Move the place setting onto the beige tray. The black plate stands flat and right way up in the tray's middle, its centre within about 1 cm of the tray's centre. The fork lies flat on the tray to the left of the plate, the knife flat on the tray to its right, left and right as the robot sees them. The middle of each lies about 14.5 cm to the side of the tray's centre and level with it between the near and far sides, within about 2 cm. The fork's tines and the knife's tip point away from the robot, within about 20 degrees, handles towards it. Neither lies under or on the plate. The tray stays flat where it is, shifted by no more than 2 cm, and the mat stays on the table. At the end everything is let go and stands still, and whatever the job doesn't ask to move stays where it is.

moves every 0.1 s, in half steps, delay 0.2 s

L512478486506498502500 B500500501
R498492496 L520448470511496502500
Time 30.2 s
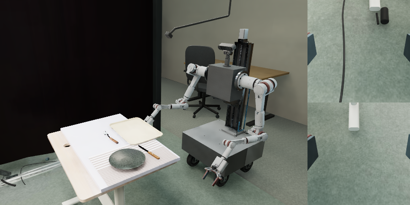C520 R462755728438566458444500583079e581715815 L592766571440567456442501581078e715717651 E500528

R497492498 L531422451513494502500
R497496498 L538404441518492502500
R497496498 L542394434519490504500
R497494498 L546390432521490502500
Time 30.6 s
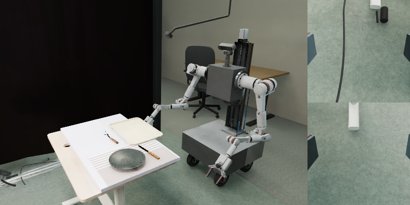C520 R462755728438566458444500583079e581715815 L598756565442572462438491578078e718715642 E500528

L546390430521490502500
L546388430521490505500
L546392432519490504500
L547392431519490504500
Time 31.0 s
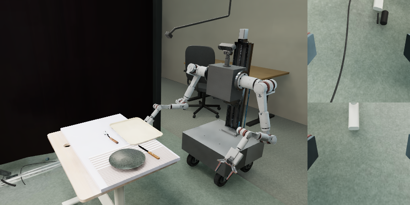C520 R462755728438566458444500583079e581715815 L608739554443577470433478570078e719710626 E500528

L546390430519490504500
L549390429519490504500
L547390431521490505500
L549390432522488503500e470430419
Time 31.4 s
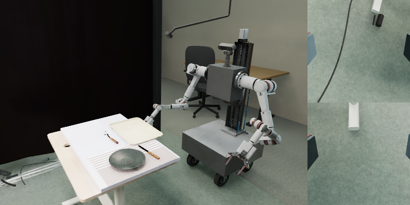C520 R462755728438566458444500583079e581715815 L618717541444580480428464560078e717701608 E500528

L549390432521488502500e472422420
L546390432519490504500
L549390432519490504500
L552390431522488503500
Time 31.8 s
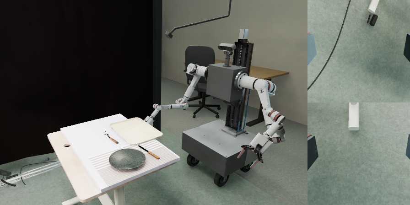C520 R462755728438566458444500583079e581715815 L630694527443582492424452544078e712684589 E500528

L551392433522488503500
L550392435521490502500
L551392436521490502500
L552398438519490504500
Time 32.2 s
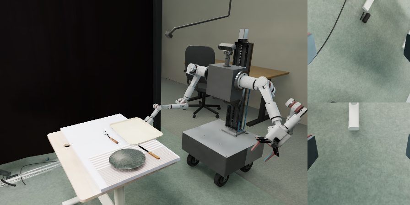C520 R462755728438566458444500583079e581715815 L641673513442581502422444528078e711663575 E500528

L542414449518492502500
L534430460513492502500
L519458479504496501500
L505484493
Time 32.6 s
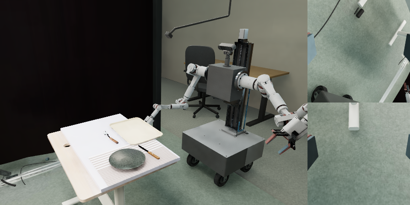C520 R462755728438566458444500583079e581715815 L650655502440580511422439514078e712639566 E500528

L501494498
L503496499
L504496498
L504496498
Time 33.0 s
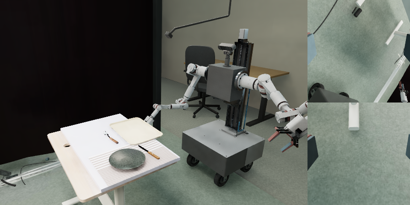C520 R462755728438566458444500583079e581715815 L651652500440579511422439513078e711633564 E500528

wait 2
B505499498
B510498496
B515497494
B518496493
B519495494
B519494493
B519494492
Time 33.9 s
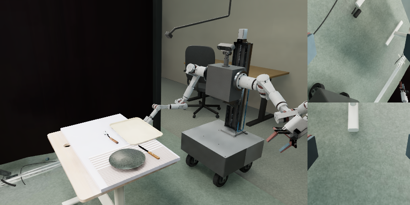C520 R459755727437566458444500583079e579715814 L647651499440579511422439513078e708633563 E500528

B519494492
B519495492
B519495492
B519495492
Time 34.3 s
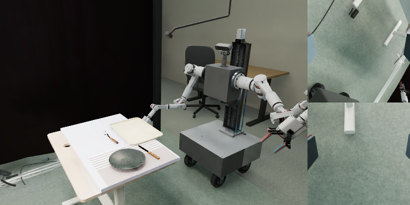C520 R454755728437566459445500584079e575715813 L639651498440579512422439514078e701633561 E500528

B519495492
B519495492
B519495492
B519495492
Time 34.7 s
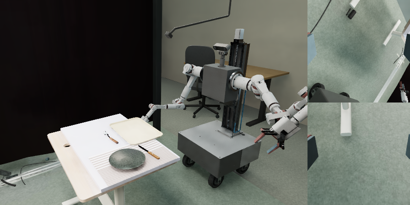C520 R449755730436566460447500585079e571715813 L631651496440579513422439515078e693633558 E500528

B519494492
B519494492
B519494492
B519495492
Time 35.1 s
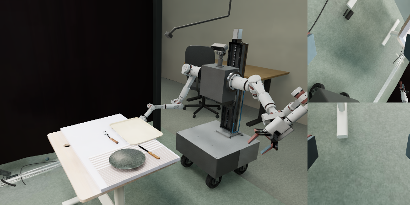C520 R444755731436566461448500585079e568715812 L622651495441579514422439517078e686633556 E500528

B519495492
B519495493
B519495492
B519495492
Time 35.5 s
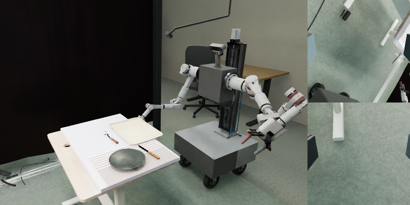C520 R439755733435566462449500586079e564715812 L614651494441579515423439518078e678633554 E500528

B519495492
B519495492
B519495492
B519495492
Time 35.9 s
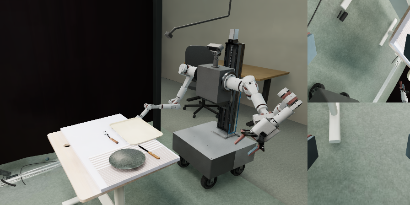C520 R435755734435566463450500587079e561715812 L607651493441579516423439519078e672633552 E500528

B519495492
B519494492
B519494492
B519494492
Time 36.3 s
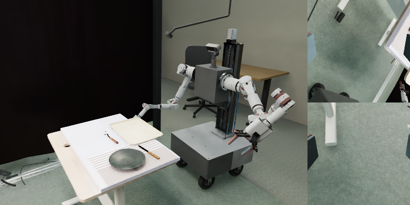C520 R430755736434566464452500588079e557715812 L597651492441579517423439520078e663633550 E500528

B519495492
B519495492
B519495492
B519495492
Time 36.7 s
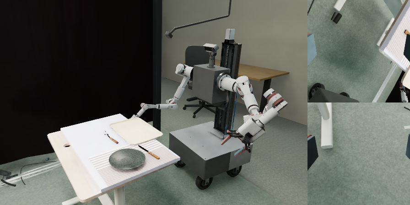C520 R425755738433566465453500588079e553715812 L589651492442579517424439521078e656633549 E500528

B519495492
B519495492
B519495492
B519495492
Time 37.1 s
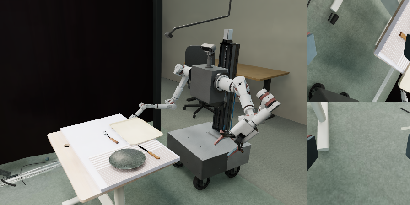C520 R421755740433566466454500589079e550715811 L581651491442579518424439522078e649633547 E500528

B519495492
B519495492
B519495493
B519495493
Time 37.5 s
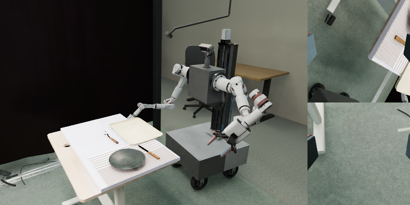C520 R416755742432566467456500590079e546715811 L572651490442579519424439524078e641633545 E500528

B519495492
B519495492
B519495492
B519494492
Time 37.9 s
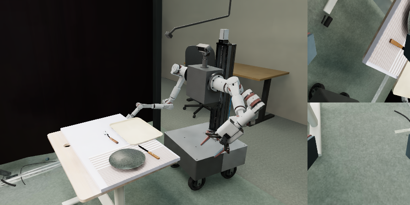C520 R412755743432566468457500590079e543715811 L565651490442579520425439524078e634633544 E500528

B519494492
B519494492
B519495492
B519495492
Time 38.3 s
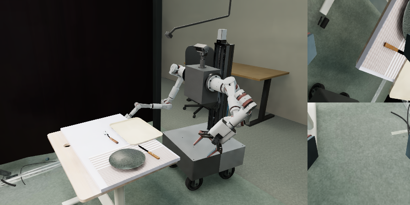C520 R407755745431566469458500591079e539715811 L556651490443579521425439526078e626633543 E500528

B519495492
B519495492
B519495492
B519495492
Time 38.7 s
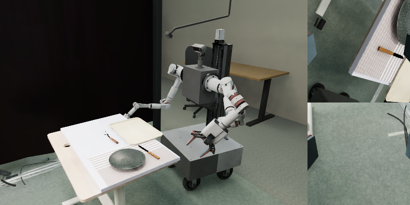C520 R402755748431566470460500592079e535715812 L546651490443579522425439527078e618633542 E500528

B519495492
B519495492
B519495492
B519495492
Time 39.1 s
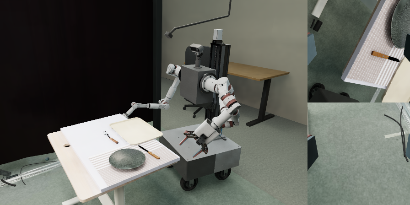C520 R397755750431566471461500592079e531715812 L538651490443579523426439528078e610633541 E500528

B519495492
B519495492
B519495492
B519495492
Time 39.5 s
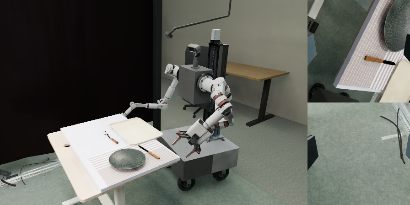C520 R393755752430566472463500593079e528715812 L531651490444579523426439529078e603633540 E500528

B519495492
B519495492
B519495493
B519495492
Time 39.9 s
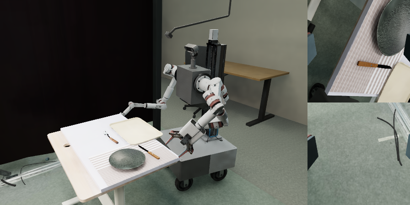C520 R389755754430566473464500593079e525715812 L522651490444579524427439530078e596633539 E500528

B519495492
B519495492
B519495492
B520495492
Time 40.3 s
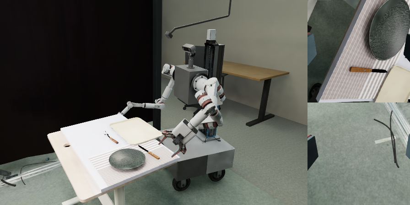C520 R384755757429566474466500594079e521715813 L513651491444579525427439531078e587633538 E500528

B520495492
B520495492
B519495492
B519495492
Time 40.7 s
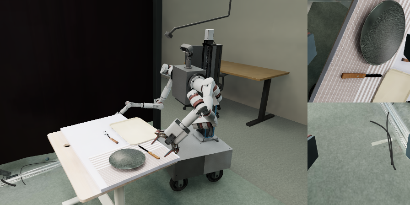C520 R379755759429566475467500594079e517715813 L504651491445579526428439532078e579633538 E500528

B519495492
B519495492
B519495492
B519495493
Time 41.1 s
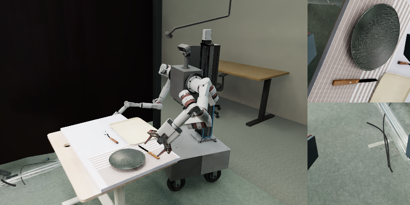C520 R375755762429566476468500595079e514715813 L497651492445579527428439533078e572633537 E500528

B519495492
B519495492
B519495492
B519495492
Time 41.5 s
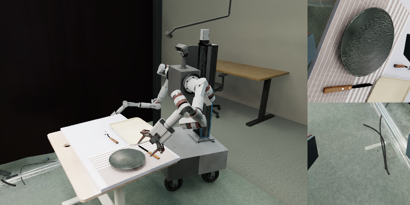C520 R370755765428566478470500595079e510715814 L487651493446579528429439535078e564633537 E500528

B519495492
B515496494
B510497497
B505498498
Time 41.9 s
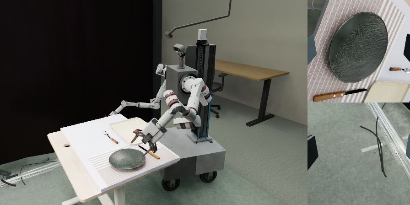C520 R366755767428566479471500596079e506715815 L479651494446579528429439536078e556633537 E500528

hold
hold
hold
E723606
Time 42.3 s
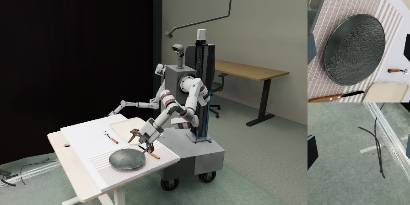C520 R365755768428566479472500596079e505715815 L477651494446579529429439536078e554633537 E503530

E723606
E679562
E609515
E537501
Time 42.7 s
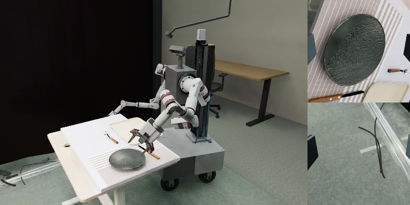C520 R365755768428566479472500596079e505715815 L476651494446579529429439536078e554633537 E526547

E505500
hold
hold
R500486500e500486500 L500486500e500486500
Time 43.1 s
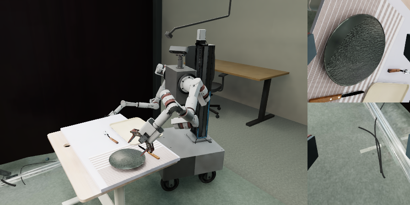C520 R365755768428566479472500596079e505715815 L476651494446579529429439536078e554633537 E545549

R502474499e500472500 L500474500e500472500
R500466500e500464500 L500466500e500464500
R500464500e500464500 L500464500e500464500
R500464500e500466500 L500464500e500464500
R500464500e500466500 L500464500e500464500
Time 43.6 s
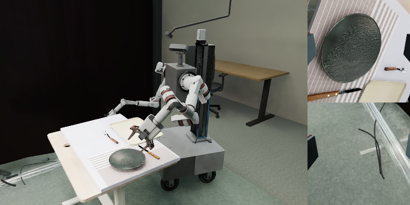C520 R365750768428566479472500596079e505709815 L476646494446579529429439536078e554628537 E545549

R500464500e500464500 L500464500e500464500
R500464500e500464500 L500464500e500464500
R500464500e500464500 L500464500e500464500
R500466500e500464500 L500464500e500464500
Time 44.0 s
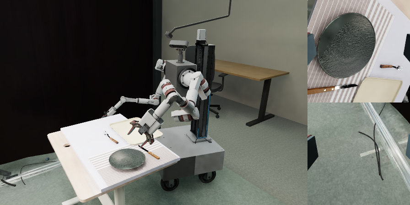C520 R365743768428566479472500596079e505703815 L476639494446579528429439536078e554621537 E545549

R500466500e500464500 L500464500e500464500
R500464500e500466500 L500464500e500464500
R500464500e500466500 L500466500e500464500
R500464500e500464500 L500466500e500464500
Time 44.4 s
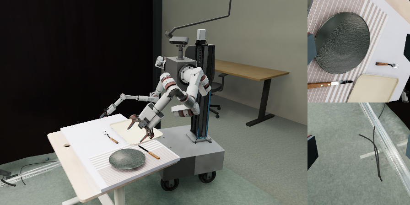C520 R365737768428566479472500596079e505696815 L476633494446579528429439536078e554614537 E545549

R500464500e500464500 L500464500e500464500
R500466500e500464500 L500462500e500462500
R500466500e500464500 L500464500e500464500
R502464499e500464500 L500464500e498464501
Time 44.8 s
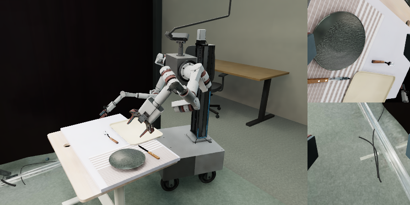C520 R365729768428566479472500596079e505688815 L477625494446579528429439536078e554607537 E545549

R500464500e500466500 L500464500e500464500
R500464500e500466500 L500466500e500464500
R500464500e500464500 L500466500e500464500
R500464500e500464500 L500464500e500464500
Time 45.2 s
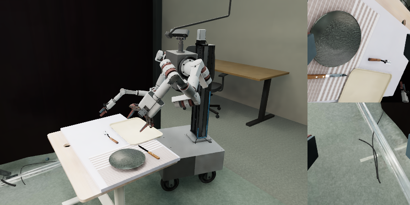C520 R365722768428566479472500596079e505682815 L477618494446579528429439536078e554600537 E545549

R500466500e500464500 L500464500e500462500
R500466500e500464500 L500464500e500464500
R500464500e500464500 L500464500e500464500
R500464500e500466500 L500464500e500464500
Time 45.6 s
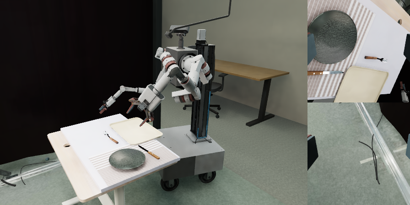C520 R365716768428566479472500596079e505675815 L477612494446579528429439536078e554593537 E545549

R500464500e500466500 L500464500e500464500
R500464500e500464500 L500466500e500464500
R500470500e500470500 L500470500e500470500
R500484500e500484500 L500484500e498484501
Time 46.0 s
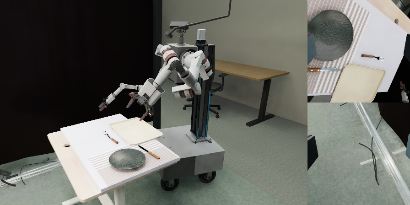C520 R365709768428566479472500596079e505668815 L477605494446579528429439536078e554587537 E545549

Re502492499 L499496498e498494501
Re502492499 Le500496500
Re500492500 Le500498500
Re500492500 Le500498500
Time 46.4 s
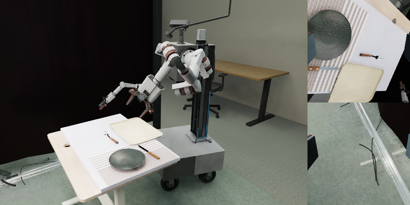C520 R365705768428566479472500596079e505666815 L477602494446579528429439536078e554584537 E545549

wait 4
L507524505502500504495
L513550511504502507495
L523582517508502510487
L528600521508502511490
L533614523508502511484
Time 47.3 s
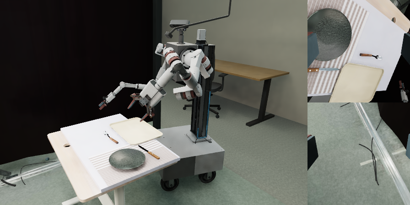C520 R365705768428566479472500596079e505666815 L478608495443577530432436535073e556592538 E545549

L534618525509502513489
L534618525508504514483
L534618525509504513489
L532616526509502513483
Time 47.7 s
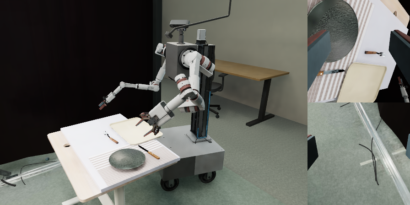C520 R365705768428566479472500596079e505666815 L485628499438570535439428533056e562611543 E545549

L533618527510502515489
L529614528509502513484
L526612527509502513490
L509598525508502510490
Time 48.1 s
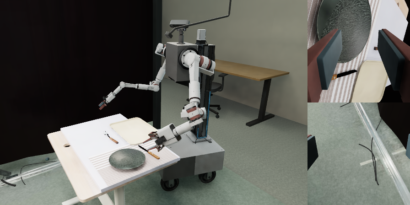C520 R365705768428566479472500596079e505666815 L492655505430559541449419530033e568628553 E545549

L495588523505500504495
L484568520
L478558519
L488530511
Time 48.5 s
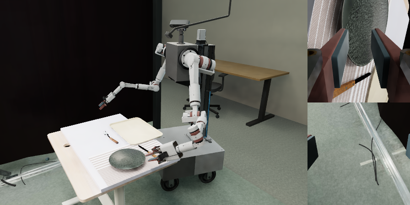C520 R365705768428566479472500596079e505666815 L493675510427553544455415527022e570636559 E545549

L497506504
hold
hold
hold
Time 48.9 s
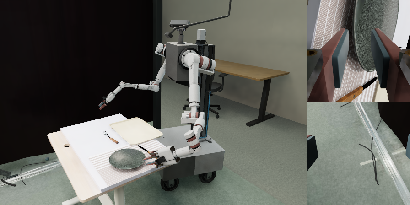C520 R365705768428566479472500596079e505666815 L491681512427552544455415526022e569638561 E545549

L487510509
L475520516
L477518517
L483512511
L484510509
L485510510
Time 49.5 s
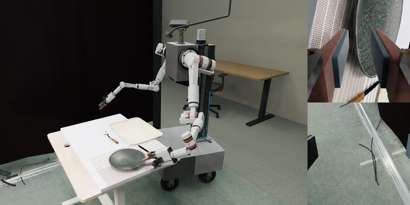C520 R365705768428566479472500596079e505666815 L488684514427553544455415527022e568639562 E545549

L485510510
L484510509
L491504505
hold
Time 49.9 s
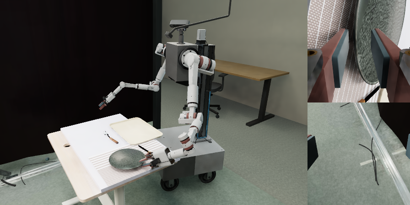C520 R365705768428566479472500596079e505666815 L484687516427553544455415527022e566640564 E545549

L500500500502500499479
L500500500502500499479
L500500500500500500489
hold
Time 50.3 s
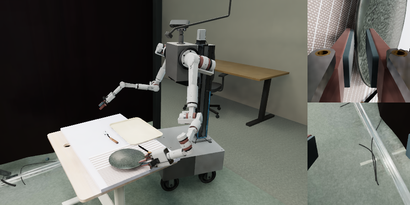C520 R365705768428566479472500596079e505666815 L483687517428553544454415526008e565640564 E545549

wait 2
L500488500
L500476500
L500456500
L500440500
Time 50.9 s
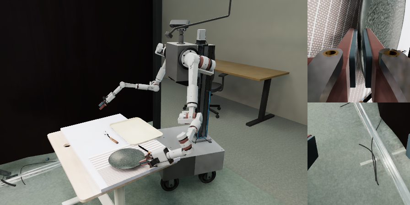C520 R365705768428566479472500596079e505666815 L483687517428553544454415526005e565640564 E545549

L499434498
L499432498
L499460498
L499490498
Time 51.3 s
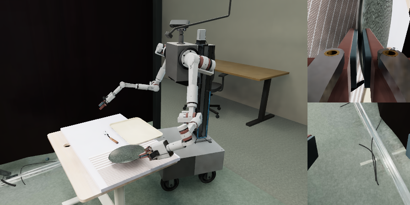C520 R365705768428566479472500596079e505666815 L483676517428553545454415526004e565640564 E545549

hold
hold
hold
hold
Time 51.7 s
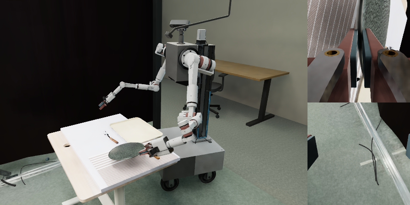C520 R365705768428566479472500596079e505666815 L483671517428553545454415526004e565640564 E545549

hold
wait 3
L498500526500504500497
L499498553500508500497
L498500579500510500497
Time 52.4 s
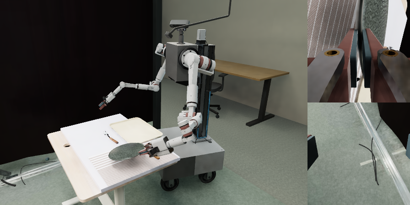C520 R365705768428566479472500596079e505666815 L483671518428553545454415527004e565640565 E545549

L498500597500512500497
L498502604500514500497
L499502606500514500497
L498500608500514500497
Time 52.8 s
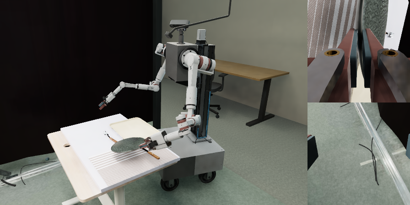C520 R365705768428566479472500596079e505666815 L483670535432553550457415531004e565648574 E545549

L498500608500514500497
L497500607501514502497
L498498608501514502497
L498498608502514499497
